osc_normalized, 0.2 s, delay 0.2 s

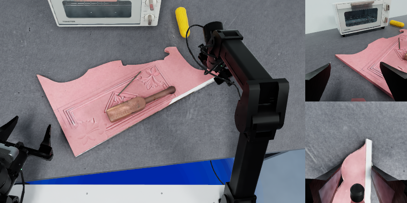R 451 -312 13, 13 -25 -96, -88 -48 1, 50. L 230 253 110, 94 -25 -22, -27 -96 -8, 88. Camera -3 -4 850, 38 -9 -92, -3 -100 9

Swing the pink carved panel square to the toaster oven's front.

[-0.206, -0.051, 0.000, -0.001, -0.003, -0.129, 0.18, 0.000, 0.000, 0.000, 0.000, 0.000, 0.000, -1.00]
